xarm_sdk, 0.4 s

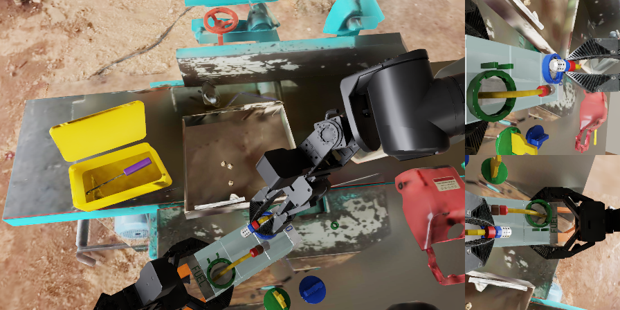R 328 -105 114, -2 55 -84, 100 2 -1, 15. L 307 -24 32, 3 -87 -50, -100 -3 0, 86. Camera 173 34 757, 42 -23 -88, -48 -88 0
right.set_servo_cartesian([327.6, -105.4, 113.7, -179.0, -33.4, 90.6])
right.set_gripper_position(134)
left.set_servo_cartesian([306.9, -23.6, 32.1, -179.7, -60.2, -88.6])
left.set_gripper_position(773)

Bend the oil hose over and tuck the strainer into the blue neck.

right.set_servo_cartesian([328.9, -125.6, 117.8, -179.8, -9.3, 92.2])
right.set_gripper_position(0)
left.set_gripper_position(409)
